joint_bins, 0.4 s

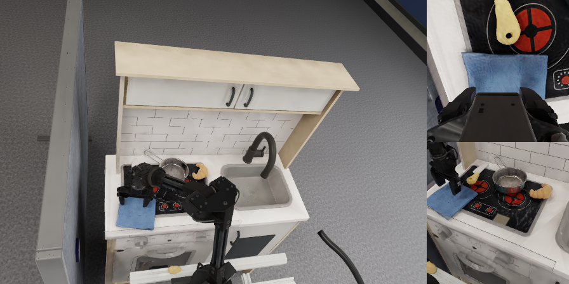R joints 31 16 23 -1 48 41, 271 169 39, 1 2 -100, -16 -99 -2, 52. Camera -208 244 883, 61 -31 -73, -18 -95 25

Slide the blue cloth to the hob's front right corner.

129 132 131 126 120 131 255
